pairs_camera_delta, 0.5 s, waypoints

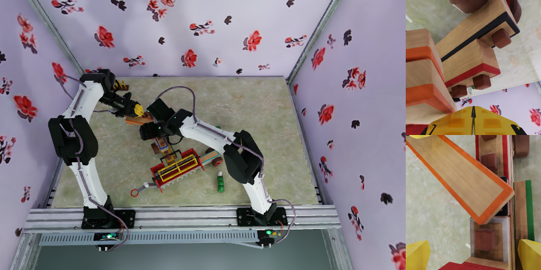R -207 -10 894, -57 16 81, 79 -19 59, 75. L -268 -94 922, 66 34 67, 18 -94 30, 0. Camera 912, 2 -48 -88

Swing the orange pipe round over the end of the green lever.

R: position x=-2 y=-3 z=-2 rotation rx=+0.6 ry=-0.1 rz=+0.7 grip=+1 | L: position x=-2 y=-12 z=-23 rotation rx=-0.4 ry=-0.2 rz=+0.1
